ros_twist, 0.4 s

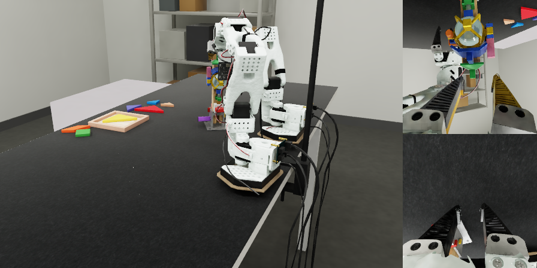R 162 -275 75, 1 1 -100, -96 -28 -1, 17. L 151 -103 207, 46 -72 -51, 86 50 8, 27. Camera -224 738 340, 42 -84 -35, -89 -45 0

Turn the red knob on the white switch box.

right_twist: {linear: {x: 0.000, y: 0.000, z: 0.000}, angular: {x: 0.00, y: 0.00, z: 0.00}}
right_gripper: {position: 0.016}
left_twist: {linear: {x: -0.043, y: 0.064, z: 0.008}, angular: {x: 0.41, y: -1.20, z: -0.65}}
left_gripper: {position: 0.021}
